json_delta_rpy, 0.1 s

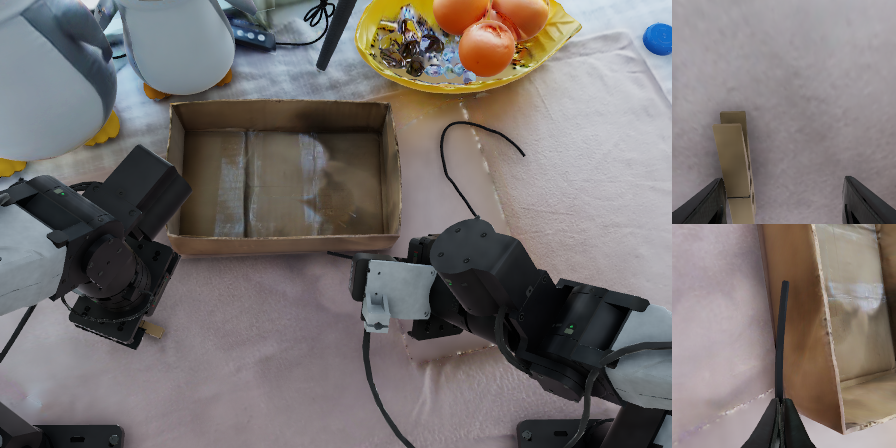R 196 -74 63, 49 50 -71, 85 -9 53, 3. L 162 200 25, 1 -1 -100, 93 -36 1, 58. Camera -2 25 709, 36 -6 -93, -1 -100 5

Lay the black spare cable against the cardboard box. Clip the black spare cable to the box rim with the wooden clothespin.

{"right": {"grip": 0.00}}
